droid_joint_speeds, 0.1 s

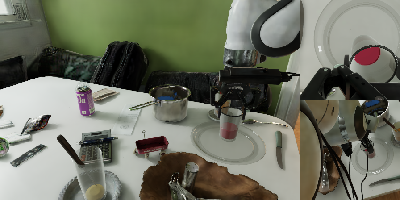R joints -33 16 34 -137 -16 151 66, 493 23 103, -2 1 -100, 80 60 -1, 68. Camera 229 557 428, 71 -56 -43, -63 -78 -3

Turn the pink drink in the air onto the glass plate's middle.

[0.03, 0.03, -0.04, 0.01, -0.03, 0.02, 0.02, 0.68]
